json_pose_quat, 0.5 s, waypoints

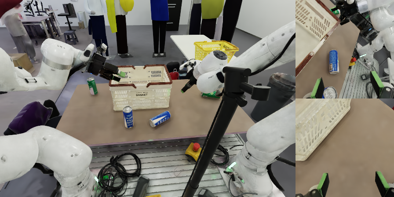R 464 -211 119, 47 18 -87, 63 -76 18, 88. L 337 193 296, -1 -87 -49, -64 -37 67, 88. Camera -304 133 674, 77 -9 -63, -10 -99 1
{"right": {"position": [0.464, -0.211, 0.119], "rotation": [0.002, 0.902, 0.347, 0.258], "gripper": 0.088}, "left": {"position": [0.337, 0.193, 0.296], "rotation": [0.478, 0.809, -0.297, 0.171], "gripper": 0.088}}

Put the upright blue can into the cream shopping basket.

{"right": {"position": [0.470, -0.279, 0.111], "rotation": [-0.012, 0.886, 0.411, 0.214]}, "left": {"position": [0.321, 0.189, 0.261], "rotation": [0.378, 0.823, -0.401, 0.135]}}
